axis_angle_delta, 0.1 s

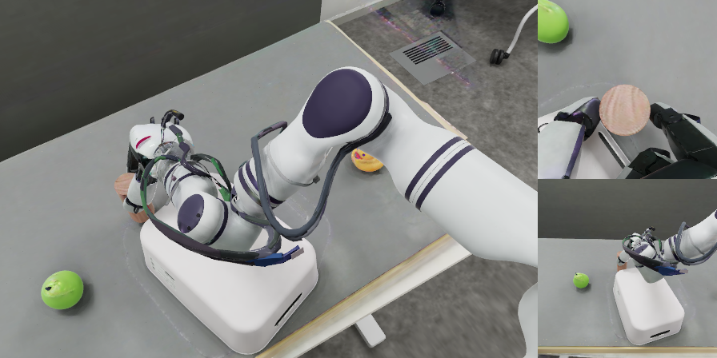R 407 405 99, -1 45 -89, 100 -2 -2, 43, tips 30 35 154, 28 104 159, 2 70 89, -17 70 84, -36 71 81. Camera -46 260 753, 54 -11 -84, -22 -98 -1

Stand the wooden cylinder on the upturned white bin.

position: 0.1 -0.1 4.7; rotation: 0.10 -0.05 0.99 4.0; gripper: 2.2
